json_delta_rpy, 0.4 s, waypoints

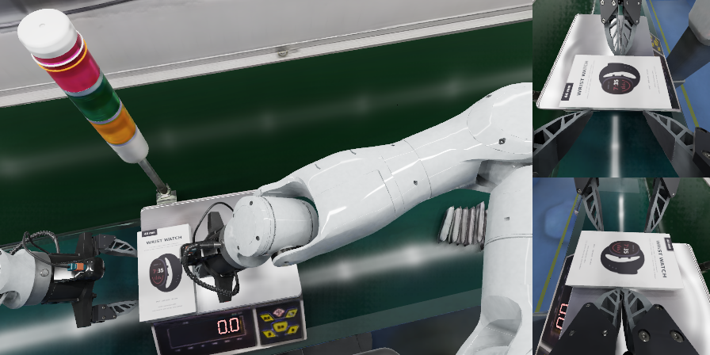R 249 107 118, 5 56 -83, 100 -3 4, 0. L 256 231 117, 1 -58 -81, -100 4 -3, 79. Camera 106 11 782, 41 -8 -91, -20 -98 0

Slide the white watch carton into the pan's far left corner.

{"right": {"position": {"x": 0.6, "y": 10.0, "z": 5.7}, "rotation": {"roll": 0.0, "pitch": 0.2, "yaw": -0.3}}, "left": {"position": {"x": -1.2, "y": -10.3, "z": 3.9}, "rotation": {"roll": 0.3, "pitch": 0.4, "yaw": 0.1}}}
